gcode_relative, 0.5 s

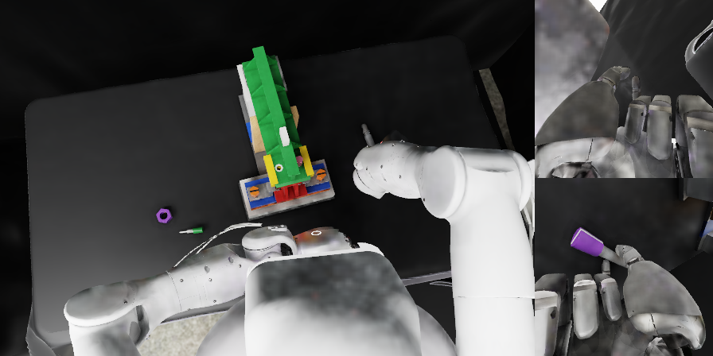R 474 -266 13, 9 15 -98, -29 95 12, 27, tips -44 -78 196, -40 -112 195, -23 -78 94, -2 -80 88, 17 -86 79. L 159 -146 185, -73 -61 -30, 65 -76 -5, 11, tips -47 86 187, -47 106 188, -27 82 91, -7 83 86, 12 89 76. Camera 188 52 1101, 23 -3 -97, -13 -99 0

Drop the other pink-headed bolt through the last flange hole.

T1 G91 G1 X0.0 Y0.0 Z0.0 A0.0 B0.0 C0.0 S29.8
T2 G91 G1 X-14.8 Y-7.5 Z-82.4 A17.9 B-34.0 C-29.4 S11.4
